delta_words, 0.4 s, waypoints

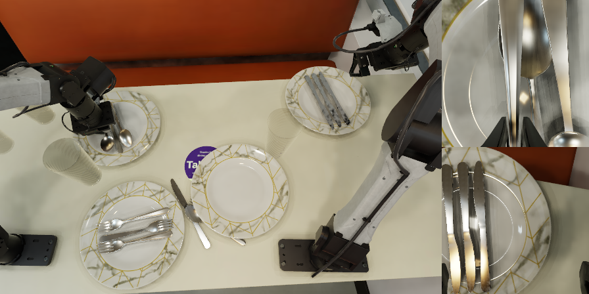R 384 545 491, -9 94 32, 97 1 24, 98. L -342 652 375, -6 99 14, 95 2 32, 13. Camera 688, -2 90 44, 100 2 0

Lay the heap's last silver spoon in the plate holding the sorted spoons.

R right 0 tipaway 0 open 1 L right 0 open 14
